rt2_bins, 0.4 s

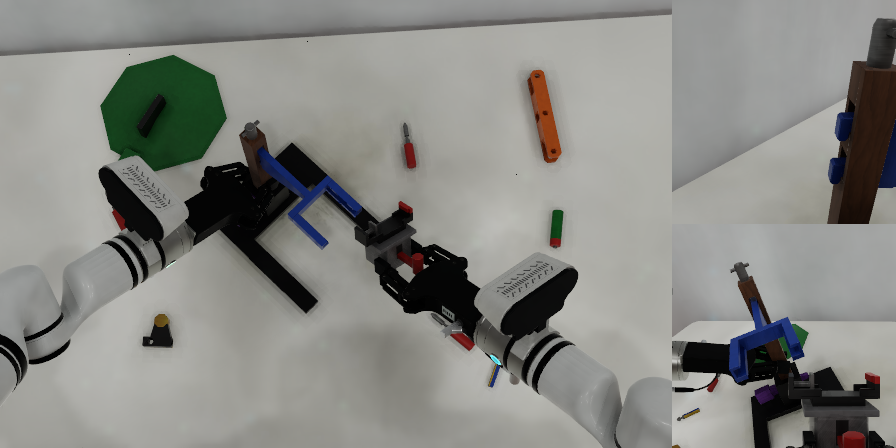R 340 -97 125, 66 56 -50, 47 -83 -30, 40. L 470 54 79, 57 -66 -49, -76 -65 0, 20. Camera 111 -3 1038, 29 -3 -96, -9 -100 0

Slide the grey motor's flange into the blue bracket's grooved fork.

0 125 137 138 132 71 140 255 128 128 128 128 128 128 255
